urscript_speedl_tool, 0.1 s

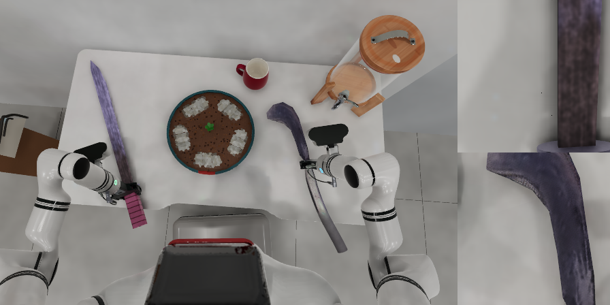R 268 805 127, -2 98 20, 99 0 13, 24. L -320 841 25, 6 99 -16, 94 0 35, 41. Camera 859, 1 98 20, 100 -1 0

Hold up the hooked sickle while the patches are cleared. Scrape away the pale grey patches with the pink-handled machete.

speedl(in_tool([0.005, 0.011, -0.010, 0.00, 0.00, 0.00]), a=5) # right
rq_move(255) # right
speedl(in_tool([0.000, 0.000, 0.000, 0.00, 0.00, 0.00]), a=5) # left
rq_move(255) # left
